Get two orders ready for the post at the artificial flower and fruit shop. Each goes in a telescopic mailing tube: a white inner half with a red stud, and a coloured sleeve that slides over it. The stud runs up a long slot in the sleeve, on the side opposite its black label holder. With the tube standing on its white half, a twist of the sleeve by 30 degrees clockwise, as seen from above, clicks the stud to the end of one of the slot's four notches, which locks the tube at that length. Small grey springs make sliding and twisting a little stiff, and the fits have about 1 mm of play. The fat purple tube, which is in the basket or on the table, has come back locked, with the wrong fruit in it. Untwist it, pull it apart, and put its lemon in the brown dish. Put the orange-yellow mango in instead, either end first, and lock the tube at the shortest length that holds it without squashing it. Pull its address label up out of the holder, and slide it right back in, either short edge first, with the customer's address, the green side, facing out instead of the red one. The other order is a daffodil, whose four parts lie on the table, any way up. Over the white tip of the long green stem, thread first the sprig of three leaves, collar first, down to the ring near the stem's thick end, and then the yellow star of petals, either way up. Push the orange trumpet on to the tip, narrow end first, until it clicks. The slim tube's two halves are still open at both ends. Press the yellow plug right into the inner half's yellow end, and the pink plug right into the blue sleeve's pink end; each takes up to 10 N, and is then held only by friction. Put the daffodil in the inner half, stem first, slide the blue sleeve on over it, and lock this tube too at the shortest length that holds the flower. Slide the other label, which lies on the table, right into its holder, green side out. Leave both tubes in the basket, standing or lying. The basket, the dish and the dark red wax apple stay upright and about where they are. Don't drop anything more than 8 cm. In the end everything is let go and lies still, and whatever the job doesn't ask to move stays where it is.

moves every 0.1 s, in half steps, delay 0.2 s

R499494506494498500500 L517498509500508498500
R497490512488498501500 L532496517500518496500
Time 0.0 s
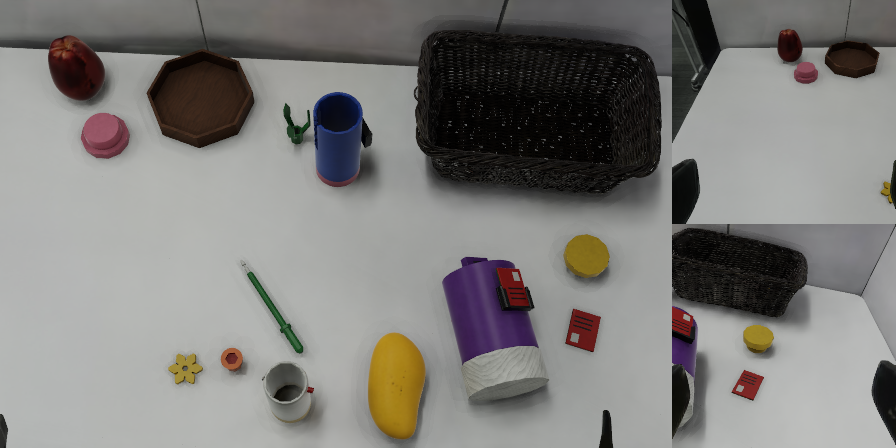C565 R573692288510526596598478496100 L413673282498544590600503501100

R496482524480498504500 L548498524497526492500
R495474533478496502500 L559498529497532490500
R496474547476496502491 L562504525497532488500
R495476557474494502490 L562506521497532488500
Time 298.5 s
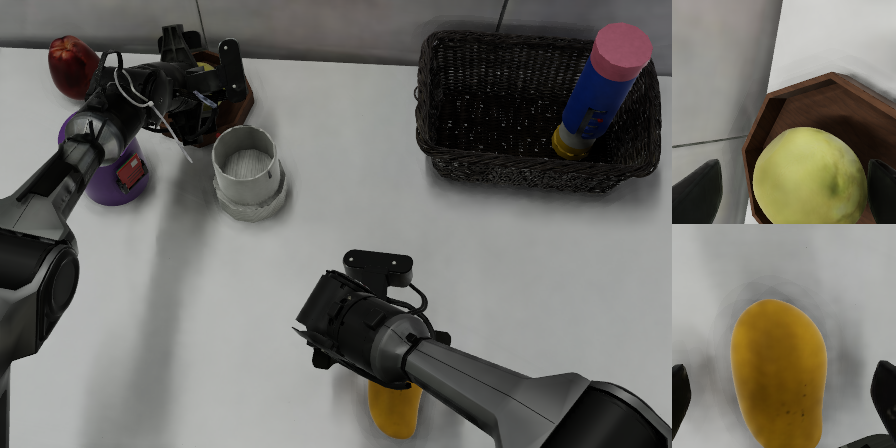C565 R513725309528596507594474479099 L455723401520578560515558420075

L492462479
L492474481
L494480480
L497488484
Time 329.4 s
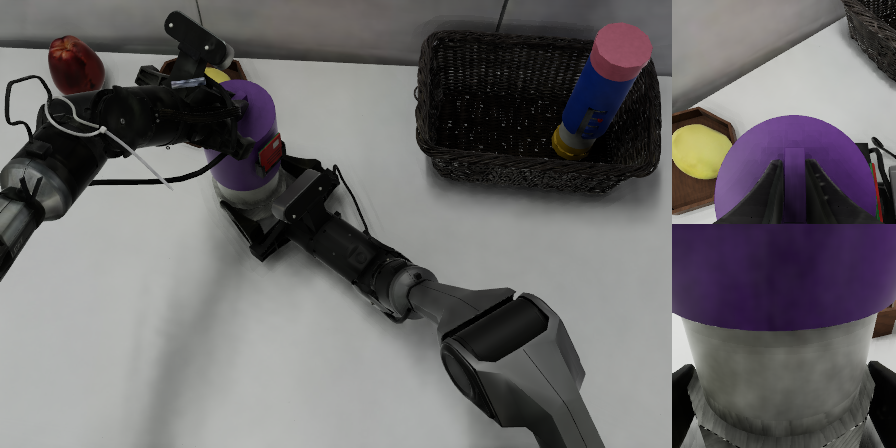C565 R468732370425513565565500576089 L470690370544571555578500437010

L500510500500496500491
L500514502
L498516502
L498518502
L498516502
L500512500
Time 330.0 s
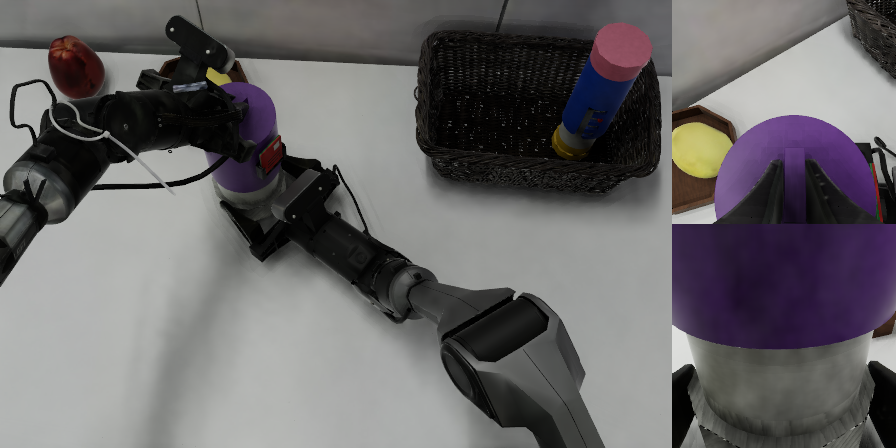C565 R468732370425513565565500576089 L470692370544571555578500438010

L500508500
L500506500498502500491
L500504500498506500491
L500504500498508500491
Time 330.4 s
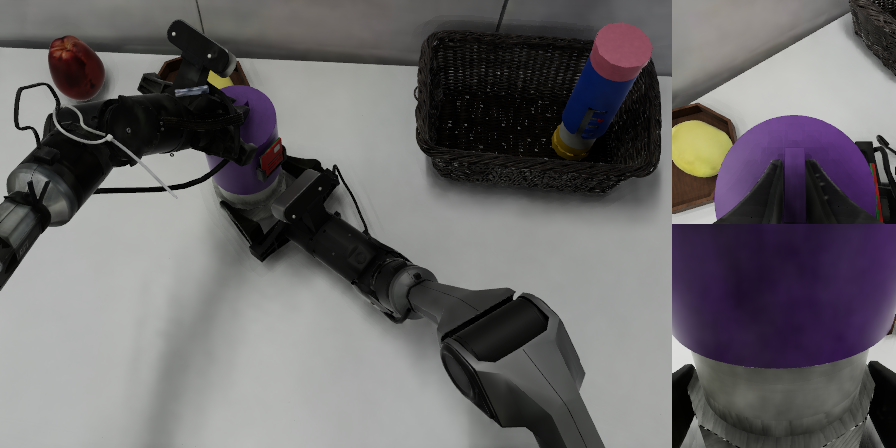C565 R468732370425513565565500576089 L470693370543571555578501438010

L498500500500510500491
L500494500500512500491
L500492500500514500491
L500492500500516500491
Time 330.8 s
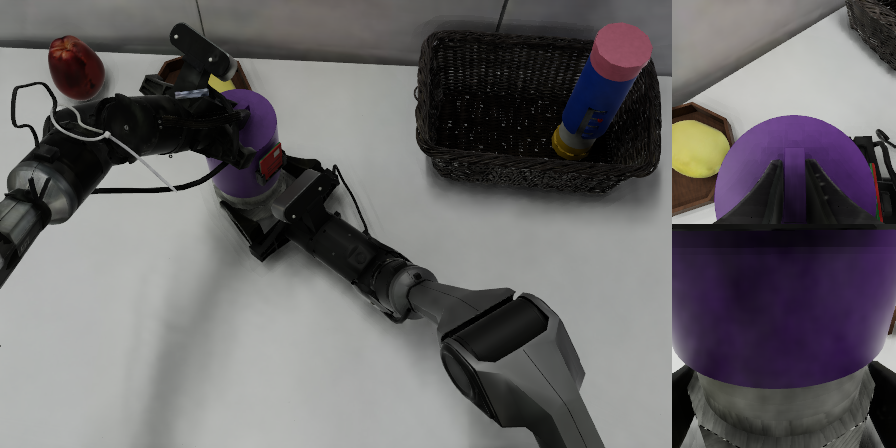C565 R468732370425513565565500576089 L470695370546571553576500434010

L500490498500516500491
L502490498500516500491
L502490498502518502491
L504490496502516504491
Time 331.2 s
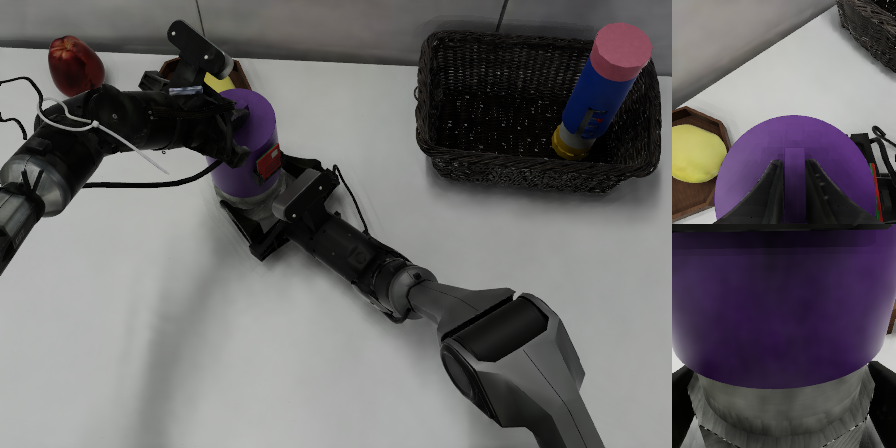C565 R468732370425513565566501575089 L470695371549571550573498431010

L505492494502516506491
L505492494504514506491
L505492494504514506491
L505492494504514506491
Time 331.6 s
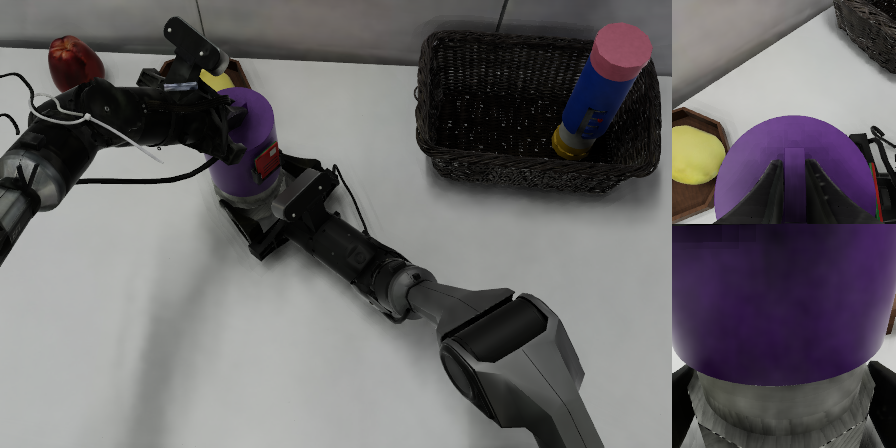C565 R468732370425513565566502575089 L469695371550571549572497431010

L505492494504514506491
L506492496504512506491
L502492498504508506491
L500492498504506504491
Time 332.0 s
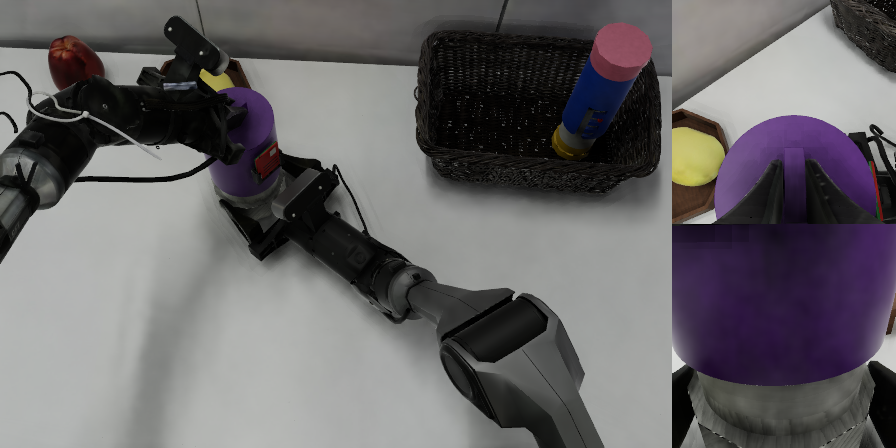C565 R468732370425513565566502575089 L469695371551571548570497429010

L500492498504504504490
L500492498504504502490
L500494498
L502494498
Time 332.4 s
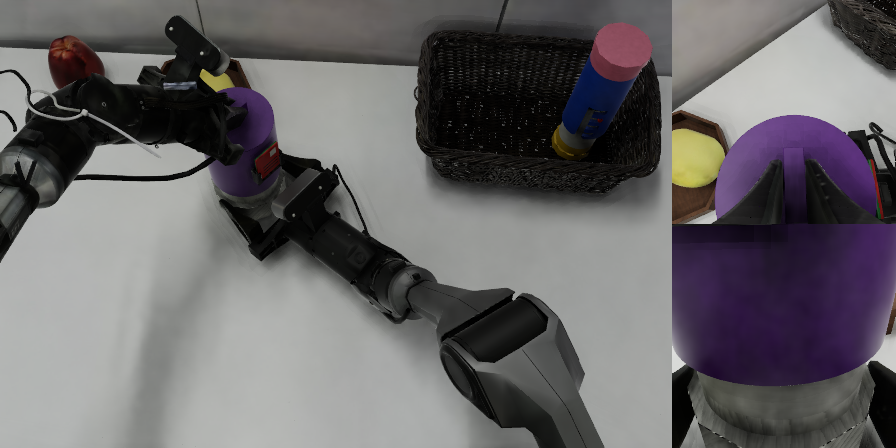C565 R468732370425513565566502575089 L469695371551572548569498428011

L500494500
L502494500
L502494498
L502496500
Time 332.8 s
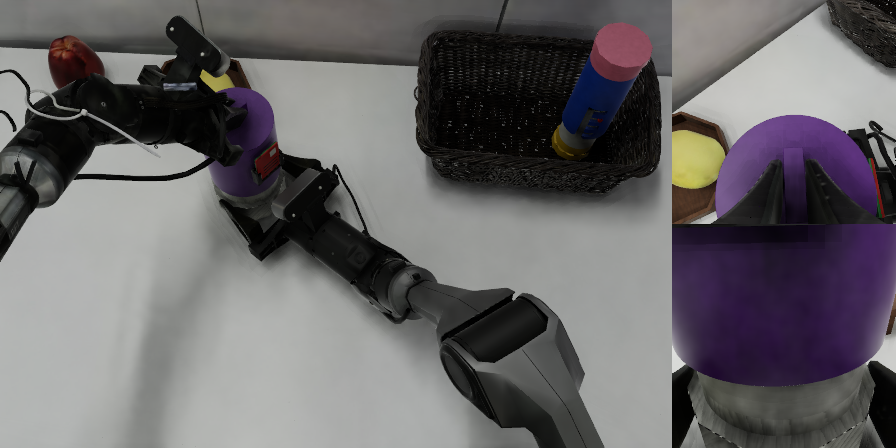C565 R468732370425513565566501575089 L469695371551572547569499427011

L500496500
L500496498
hold
hold
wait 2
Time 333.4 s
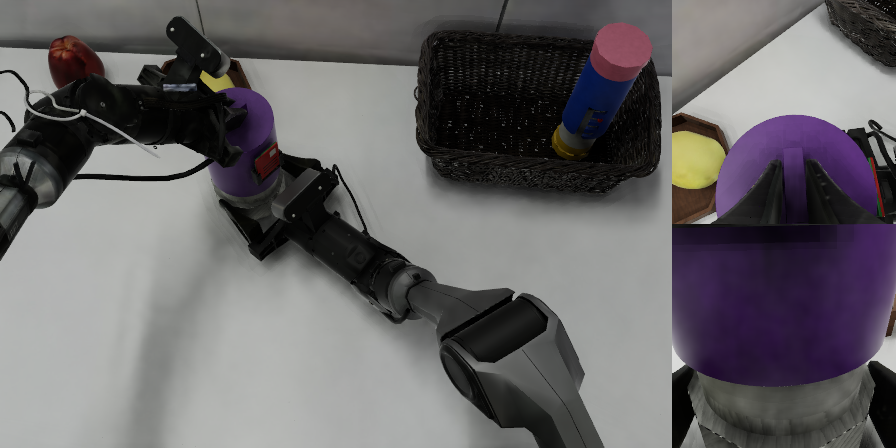C565 R468731370425512565566501575089 L469694371551572547568499427011

L500498500500494500490
L500498502500488500490
L502496502498484498490
L502496504498480498490
R502504502 L500498506498476496490
R504504502 L501496508497470492490
